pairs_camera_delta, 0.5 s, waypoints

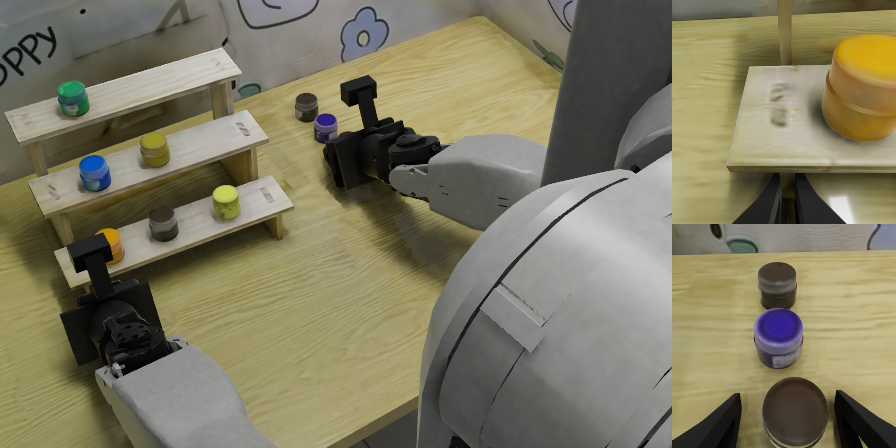R 15 -109 1374, -41 -19 89, 88 -34 34, 57. L -289 89 1168, -44 -26 86, 88 -34 34, 8. Base. Camera 909, 0 -71 -71

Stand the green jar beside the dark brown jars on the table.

R: position x=-4 y=-13 z=-34 rotation rx=-0.4 ry=+0.2 rz=-0.2 grip=+1 | L: position x=+0 y=+0 z=+0 rotation rx=+0.0 ry=-0.1 rz=+0.0 grip=-8 | base forward=+0 left=+0 turn_left=+0.0
